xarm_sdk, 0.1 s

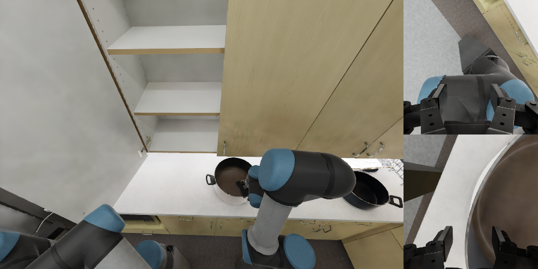R 330 -211 135, -1 0 -100, 93 38 0, 45. L -17 435 517, 4 -11 -99, 75 -65 10, 50. Camera -83 62 1161, 68 0 -73, -3 -100 -2
right.set_servo_cartesian([329.5, -210.9, 134.8, -179.8, -0.4, 112.1])
right.set_gripper_position(447)
left.set_servo_cartesian([-16.7, 434.9, 517.3, 174.0, 3.1, 48.9])
left.set_gripper_position(501)

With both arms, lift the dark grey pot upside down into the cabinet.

right.set_servo_cartesian([329.2, -210.3, 135.9, -179.6, -0.4, 112.2])
left.set_servo_cartesian([-16.9, 434.9, 517.1, 174.0, 3.1, 48.9])
left.set_gripper_position(500)
